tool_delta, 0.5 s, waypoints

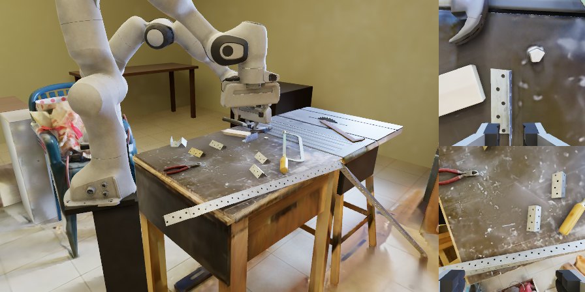R 101 270 988, -1 100 0, 93 1 37, 76. L 157 448 1428, -1 100 0, 70 1 -71, 19. Camera 521, 0 36 93, 100 0 0

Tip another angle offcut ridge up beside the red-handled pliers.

R500500500500500500502 L509500536500500500503
